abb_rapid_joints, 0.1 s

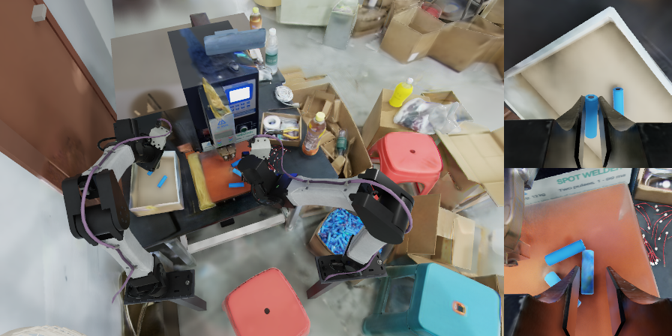R joints 53 93 53 9 40 31, 332 -12 138, 91 14 -39, 9 -98 -15, 28. L joints 7 103 70 -27 13 41, 415 332 74, 51 -18 -84, -56 -81 -17, 13. Camera -150 12 887, 53 -4 -85, -10 -100 -2
T_ROB_R: MoveAbsJ [53.4,93.2,53.1,9.1,40.2,30.6], vmax, fine, tool0;
T_ROB_R: g_MoveTo 28.4;
T_ROB_L: MoveAbsJ [6.5,102.6,69.9,-27.3,13.4,40.5], vmax, fine, tool0;
T_ROB_L: g_MoveTo 13.3;

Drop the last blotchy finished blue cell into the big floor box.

T_ROB_R: MoveAbsJ [54.0,94.5,54.5,7.0,41.2,32.6], vmax, fine, tool0;
T_ROB_R: g_MoveTo 28.7;
T_ROB_L: MoveAbsJ [6.5,105.7,67.8,-23.5,13.4,40.5], vmax, fine, tool0;
T_ROB_L: g_MoveTo 0.0;
